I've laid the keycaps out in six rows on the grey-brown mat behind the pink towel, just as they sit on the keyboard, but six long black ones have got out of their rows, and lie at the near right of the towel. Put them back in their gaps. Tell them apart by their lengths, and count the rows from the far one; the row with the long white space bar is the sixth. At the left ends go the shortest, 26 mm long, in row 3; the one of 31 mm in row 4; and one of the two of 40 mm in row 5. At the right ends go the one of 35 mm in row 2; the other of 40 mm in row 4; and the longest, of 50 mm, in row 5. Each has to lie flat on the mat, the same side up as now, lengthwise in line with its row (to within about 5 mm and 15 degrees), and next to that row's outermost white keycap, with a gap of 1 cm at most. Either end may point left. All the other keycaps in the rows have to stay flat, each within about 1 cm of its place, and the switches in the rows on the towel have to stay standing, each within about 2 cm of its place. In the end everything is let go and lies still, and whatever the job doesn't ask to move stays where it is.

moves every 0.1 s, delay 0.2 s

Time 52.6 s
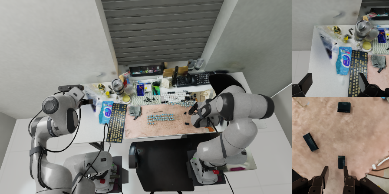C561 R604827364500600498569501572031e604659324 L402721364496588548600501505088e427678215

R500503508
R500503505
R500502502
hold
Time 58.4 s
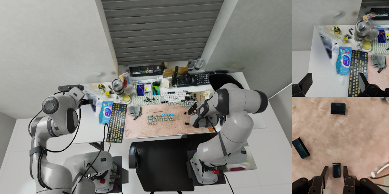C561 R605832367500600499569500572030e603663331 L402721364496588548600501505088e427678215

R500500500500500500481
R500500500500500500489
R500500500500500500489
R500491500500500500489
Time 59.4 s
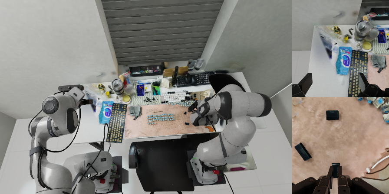C561 R603826369500600500578500563011e602659325 L402721364496588548600501505088e427678215

R455495534499542501490
R453501538498542501490
R454505540498543500490
R455508541497543500490
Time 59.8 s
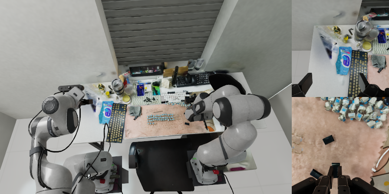C561 R593820377500600502596500527011e597657320 L402721364496588548600501505088e427678215

R454511542497543500490
R454513543497543500490
R453514544497544500490
R452514544497544500490
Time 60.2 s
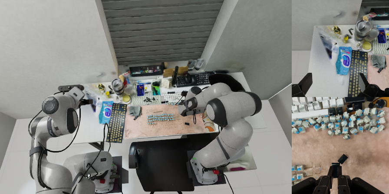C561 R579818388500600502599501484011e591659322 L402721364496588548600501505088e427678215

R451515544497543500490
R451515544497543500490
R451516545497543500490
R451516544497543500490
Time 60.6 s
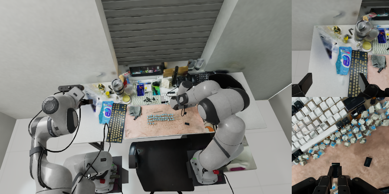C561 R566818400500600502583502444011e583663327 L402721364496588548600501505088e427678215

R451517544497543500490
R451518543497543500490
R451519543497543500490
R455524539497541499490
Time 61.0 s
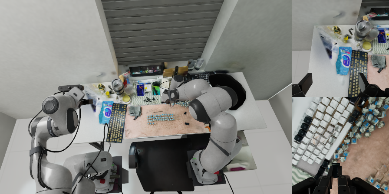C561 R551817414499600502546502411011e573669332 L402721364496588548600501505088e427678215

R458528536497539499490
R468533527497528499490
R476536519498517499490
R485535511498508499490
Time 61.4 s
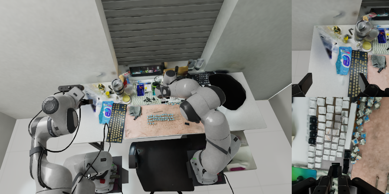C561 R541818423500600502512502401011e566675335 L402721364496588548600501505088e427678215

R491531506497504500490
R493526503497502500490
R493522502
R493519500
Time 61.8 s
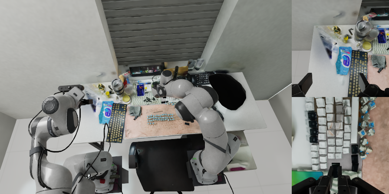C561 R538824427501600502502502400011e561681338 L402721364496588548600501505088e427678215

R493517499
R494516499
R494516498
R494516498
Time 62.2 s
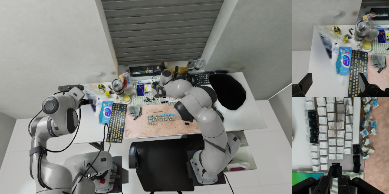C561 R538825427501600502502502400011e561683339 L402721364496588548600501505088e427678215

R495515499
R495511499
R496506500
R497501499
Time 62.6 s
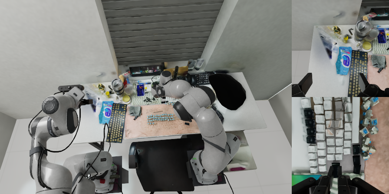C561 R537828427501600500500500400011e560685340 L402721364496588548600501505088e427678215

R498498499
R500496499
R501497499
R501497498
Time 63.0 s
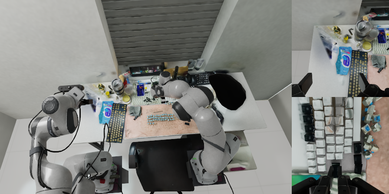C561 R536830427501600500501500400011e559686341 L402721364496588548600501505088e427678215

R501497498
R501497498
R501497498
R501497498
R501498498
R501499498
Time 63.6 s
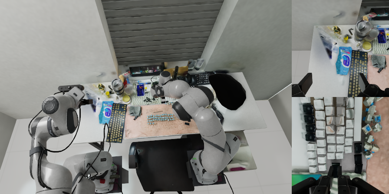C561 R536829427501600500501500400011e559686341 L402721364496588548600501505088e427678215

R501500497
R501500497
R501500497
hold
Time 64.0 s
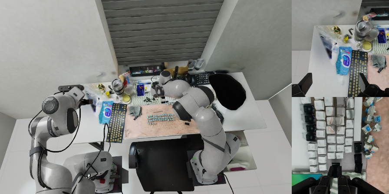C561 R536829427500600500501500400011e559686341 L402721364496588548600501505088e427678215

hold
hold
hold
hold
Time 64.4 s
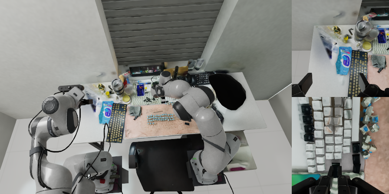C561 R536829426500600499501499400011e559686341 L402721364496588548600501505088e427678215

hold
R500503500
R500506499
R500508499
R499510499
R500511501
R500511502
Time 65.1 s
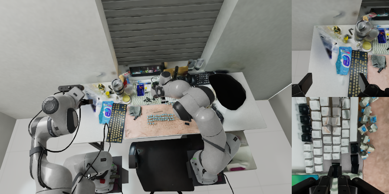C561 R536829425500600499501499400011e560685341 L402721364496588548600501505088e427678215

R500511503
R500510504
R500509505
R500509505
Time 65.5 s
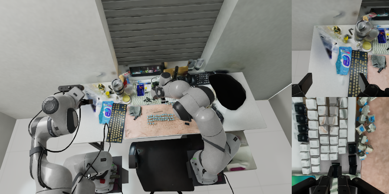C561 R536830424500600498502498400011e559686341 L402721364496588548600501505088e427678215

R500508506
R500508505
R499506504
R498503504
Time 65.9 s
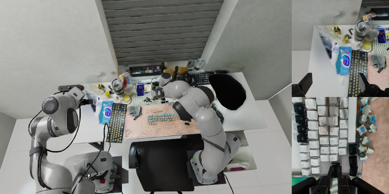C561 R536832424500600499501499400011e559686341 L402721364496588548600501505088e427678215

R497500504
R498500503
R498500502
hold
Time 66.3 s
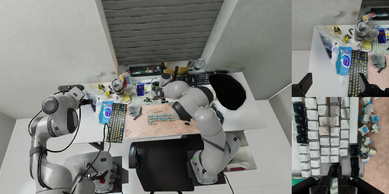C561 R536833425500600500501500400011e559687341 L402721364496588548600501505088e427678215

hold
hold
hold
hold
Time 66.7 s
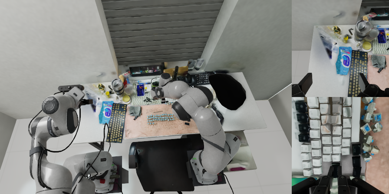C561 R536833426500600500501500400011e559687342 L402721364496588548600501505088e427678215

R501500499500500500514
R501500499500500500507
R501500499500500500507
hold
hold
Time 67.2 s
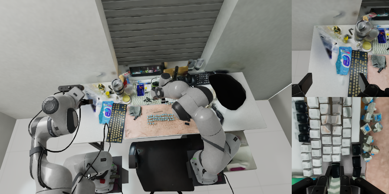C561 R536833426500600500501500400018e559687342 L402721364496588548600501505088e427678215

hold
R500489499
R500479499
R516467487500491500514
R532457474500483500514
R555463456499476499511
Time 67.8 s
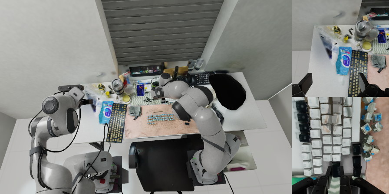C561 R535831426500600501503501400020e560685341 L402721364496588548600501505088e427678215

R571472443499472499500
R579481435500470499500
R579487431501470499500
R576489430501469500500
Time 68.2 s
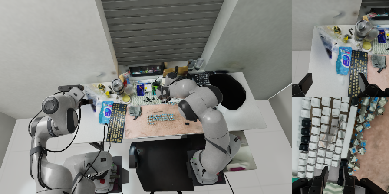C561 R549825418500600499524499403032e567677337 L402721364496588548600501505088e427678215

R572488430501469500500
R563489438501472501500
R554491446502475501500
R537496460502481501500
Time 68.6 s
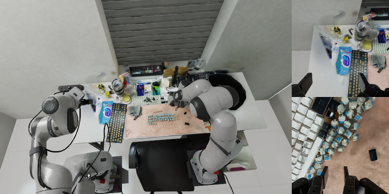C561 R574825398501600498554498416032e579667332 L402721364496588548600501505088e427678215

R524502472502486500500
R511504483502492500500
R503505491502495500500
R500504495502497500500
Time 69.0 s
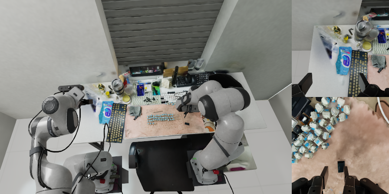C561 R584826389500600498566499425032e586664330 L402721364496588548600501505088e427678215

R501504498
R502503498
R503502499
R502501499
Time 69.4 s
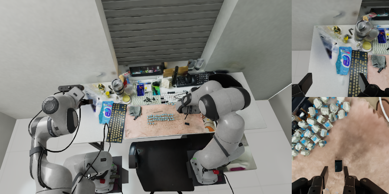C561 R584827388500600499568499427032e587664331 L402721364496588548600501505088e427678215

R502500499
hold
hold
R502500499
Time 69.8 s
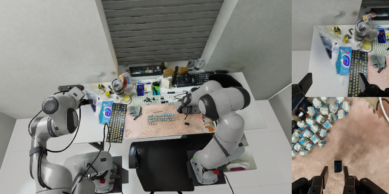C561 R584828388500600499568499427032e587664331 L402721364496588548600501505088e427678215

R501500498
hold
hold
hold
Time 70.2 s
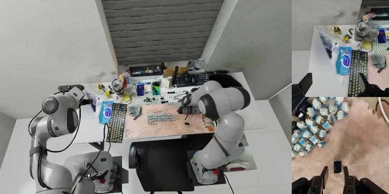C561 R584828388500600500568500427032e587664331 L402721364496588548600501505088e427678215

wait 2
R500502500
R500506499
R500509499
R501512499
R501512500
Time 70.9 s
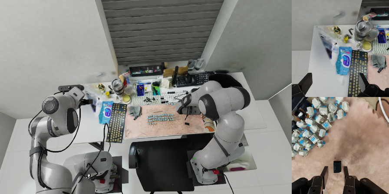C561 R584828387500600500568500427032e587664331 L402721364496588548600501505088e427678215

R501511501
R500508502
R500506503
R499504504
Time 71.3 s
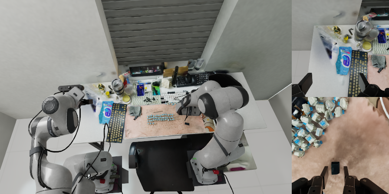C561 R585831386500600500568500427032e587666333 L402721364496588548600501505088e427678215

R499503504
R499503504
R499503504
R500503504
R500503504
R500502502
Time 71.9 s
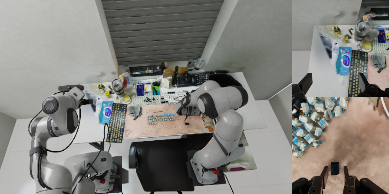C561 R585831386500600500568500427032e586666334 L402721364496588548600501505088e427678215

hold
hold
hold
hold
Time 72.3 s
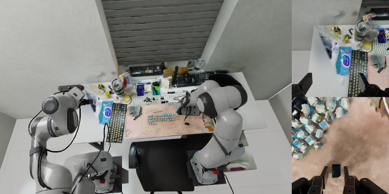C561 R585832387500600500568500427032e586667335 L402721364496588548600501505088e427678215

hold
R500499500500500500468
R500499500500500500468
R500499500500500500471
R500499500500500500480
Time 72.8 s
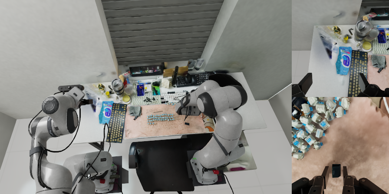C561 R585832387500600500568500427020e586667335 L402721364496588548600501505088e427678215

R500499500500500500488
R500499500500500500488
R500490500500500500488
R500481500
R487469510500507500490
R474460519499514500490
